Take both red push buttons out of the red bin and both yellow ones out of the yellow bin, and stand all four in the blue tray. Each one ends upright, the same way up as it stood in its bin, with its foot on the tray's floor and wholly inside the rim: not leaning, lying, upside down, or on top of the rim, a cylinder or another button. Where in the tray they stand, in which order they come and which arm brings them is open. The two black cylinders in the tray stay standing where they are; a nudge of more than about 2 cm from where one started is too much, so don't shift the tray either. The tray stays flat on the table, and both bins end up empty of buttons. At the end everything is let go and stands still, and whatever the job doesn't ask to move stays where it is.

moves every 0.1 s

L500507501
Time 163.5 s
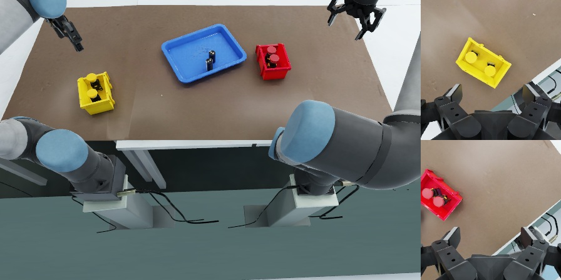C563 R603635413501600502574501433085 L392641406498600499577501436085

L498524503500498500500
L495550504500496499500
L491577503500494499500
L486600498500493499500
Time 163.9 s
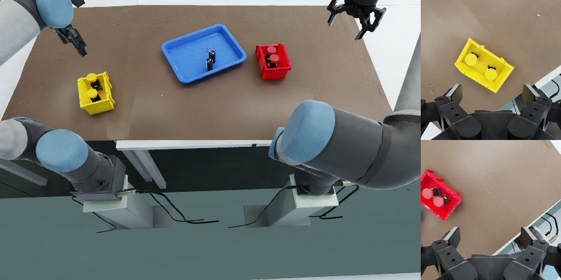C563 R603635413501600502574501433085 L391651407499600500578501438085

L482612490500492499500
L478613481500492499500
L478602476500492499500
L481580476500493499500
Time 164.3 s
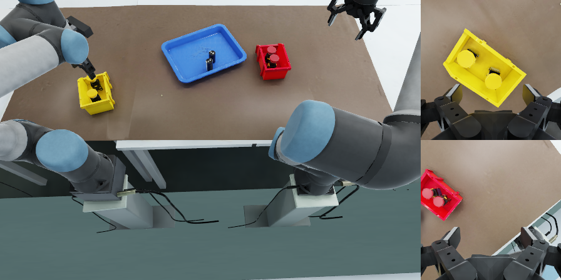C563 R603635413501600502574501433085 L387676405500600500582501443085

L486555481500495499500
L491533486
L495519491
L497510494
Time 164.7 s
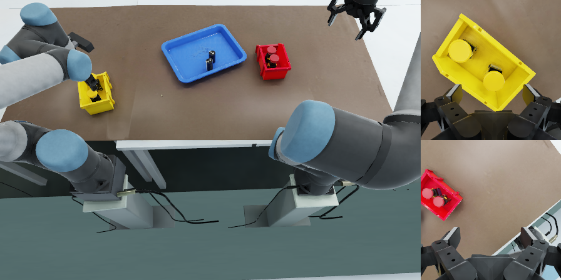C563 R603635413501600502574501433085 L384686402500600501584500445085

L498506496
L499504497
L499503497
L499502498
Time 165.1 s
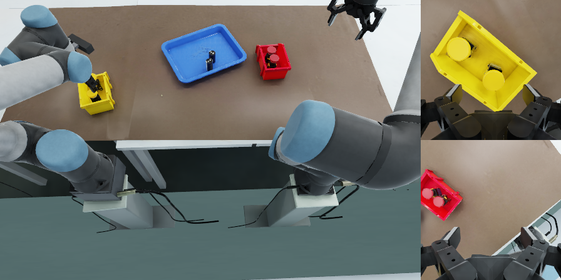C563 R603635413501600502574501433085 L384687401500600501584500446085

hold
hold
hold
hold
L501505500500500500467
